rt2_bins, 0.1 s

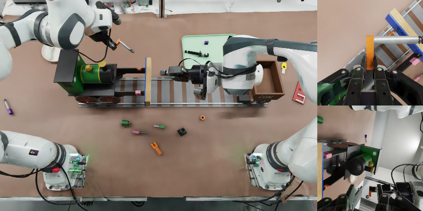R 300 3 364, 17 95 -27, -20 30 93, 40. L 463 236 334, 21 -21 -96, -68 -73 0, 12. Camera -92 21 1039, 35 1 -94, 0 -100 -1

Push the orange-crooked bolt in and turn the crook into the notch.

0 128 128 128 128 128 128 135 116 115 130 127 126 119 255
